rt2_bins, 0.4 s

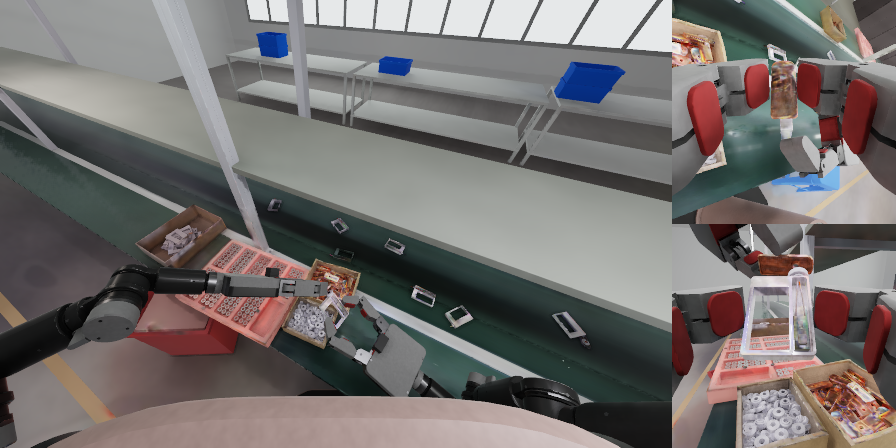R 348 2 237, 60 78 16, 80 -60 -3, 33. L 390 37 283, 23 -82 -52, -49 -56 67, 22. Base. Camera 80 1 879, 69 -1 -73, 0 -100 1

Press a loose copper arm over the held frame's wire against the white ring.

0 128 128 128 128 128 128 198 128 126 127 128 127 128 204 128 128 128
